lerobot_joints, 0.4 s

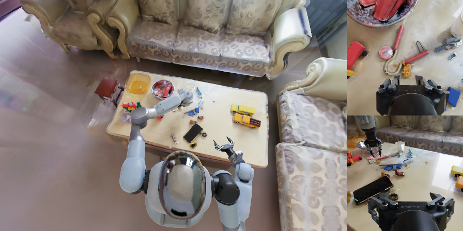R joints -113 76 71 137 20 -31 -38, 303 -313 145, 79 25 -56, 30 -95 -1, 103. L joints -16 -82 58 -61 -154 8 -81, 594 -11 55, 18 8 -98, 43 -90 0, 40. Camera 44 23 1186, 38 2 -92, 5 -100 0
{"right_j1.pos": -112.6, "right_j2.pos": 75.6, "right_j3.pos": 71.0, "right_j4.pos": 136.7, "right_j5.pos": 19.9, "right_j6.pos": -31.5, "right_j7.pos": -38.5, "right_grip.pos": 100, "left_j1.pos": -16.3, "left_j2.pos": -82.5, "left_j3.pos": 57.7, "left_j4.pos": -60.8, "left_j5.pos": -153.7, "left_j6.pos": 8.0, "left_j7.pos": -80.5, "left_grip.pos": 38}

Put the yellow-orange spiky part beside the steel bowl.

{"right_j1.pos": -112.6, "right_j2.pos": 75.6, "right_j3.pos": 71.0, "right_j4.pos": 136.7, "right_j5.pos": 19.9, "right_j6.pos": -31.5, "right_j7.pos": -38.5, "right_grip.pos": 100, "left_j1.pos": -14.8, "left_j2.pos": -83.0, "left_j3.pos": 58.8, "left_j4.pos": -58.2, "left_j5.pos": -152.4, "left_j6.pos": 10.3, "left_j7.pos": -77.8, "left_grip.pos": 40}
